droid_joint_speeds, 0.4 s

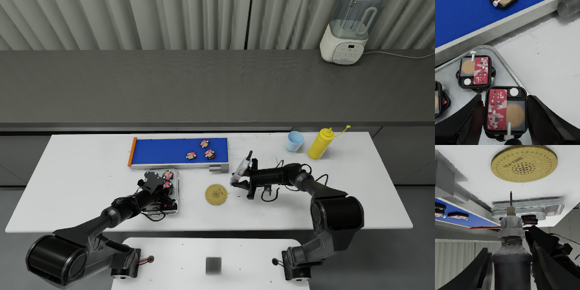R joints 6 90 -39 78 57 50, 264 -86 129, 16 84 -52, -98 18 0, 33. L joints -20 69 -16 56 -9 -46, 253 185 83, 64 -32 -70, -50 -87 -5, 36. Camera -133 -25 933, 57 1 -82, 1 -100 0

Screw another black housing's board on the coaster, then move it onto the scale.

[0.00, 0.00, 0.00, 0.00, 0.00, 0.00, 0.92, 0.00, 0.08, -0.01, -0.05, 0.00, 0.03, 0.75]
